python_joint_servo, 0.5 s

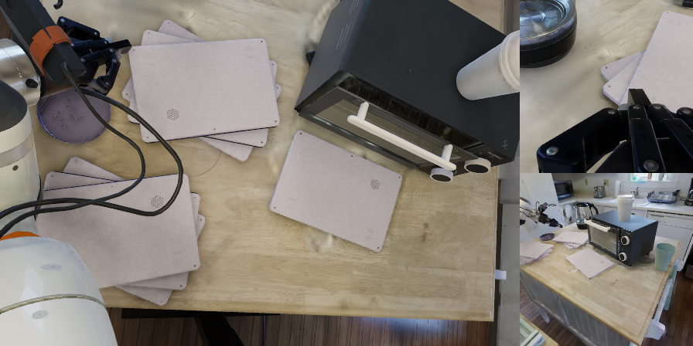R joints 44 58 -14 -72 -52 114 -58, 713 253 79, 47 -71 -52, -83 -56 0, 2. Camera 454 202 735, 7 -26 -96, -3 -97 26
arm.servo_j([0.776, 1.011, -0.249, -1.265, -0.909, 1.986, -1.010])
arm.gripper.move(0.002)

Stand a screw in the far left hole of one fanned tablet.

arm.servo_j([0.798, 1.137, -0.282, -1.126, -0.947, 1.936, -1.002])
arm.gripper.move(0.000)
